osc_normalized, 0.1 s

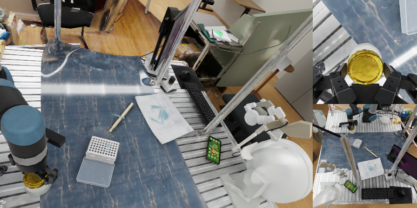R 264 -223 93, 0 -1 -100, 79 -61 1, 69. Camera 325 -508 782, 46 56 -69, 89 -31 34

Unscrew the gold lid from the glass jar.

[-0.002, 0.002, 0.005, 0.002, 0.000, 0.059, -0.60]
